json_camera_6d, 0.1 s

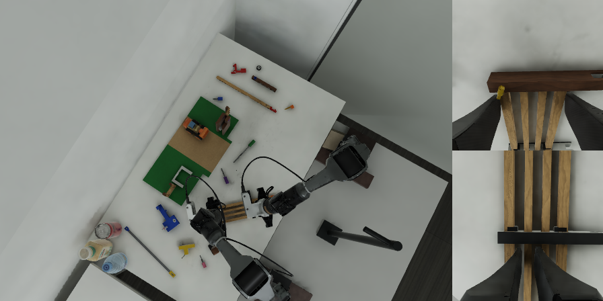R 123 223 1395, -27 21 94, -20 -97 16, 11. L -24 247 1397, 24 10 97, -21 -97 15, 65. Camera 1440, 0 -17 -99
{"right": {"position": [0.123, 0.223, 1.395], "rotation": [-0.943, 0.148, -0.299, -0.203, -0.965, 0.163], "gripper": 0.011}, "left": {"position": [-0.024, 0.247, 1.397], "rotation": [-0.949, 0.237, 0.208, -0.209, -0.967, 0.148], "gripper": 0.065}}

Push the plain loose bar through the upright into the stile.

{"right": {"position": [0.127, 0.219, 1.385], "rotation": [-0.944, 0.164, -0.286, -0.213, -0.966, 0.150], "gripper": 0.010}, "left": {"position": [-0.024, 0.247, 1.397], "rotation": [-0.949, 0.239, 0.208, -0.211, -0.966, 0.148], "gripper": 0.025}}
